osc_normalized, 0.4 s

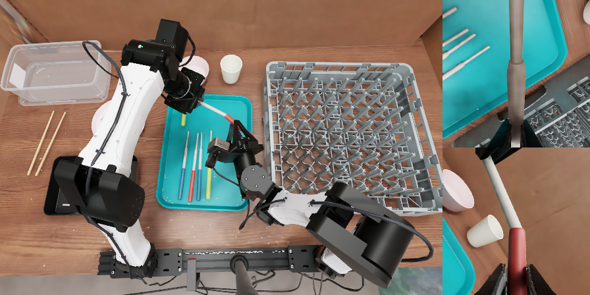R 347 -8 187, 99 17 1, 8 -50 86, 13. L 413 91 208, 17 -33 -93, 81 -49 32, 8. Camera 70 35 793, 33 0 -94, -2 -100 -1

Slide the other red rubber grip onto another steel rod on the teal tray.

[0.004, -0.006, 0.022, -0.276, -0.073, -0.009, 1.00, -0.022, -0.001, -0.005, -0.009, 0.042, 0.050, 1.00]
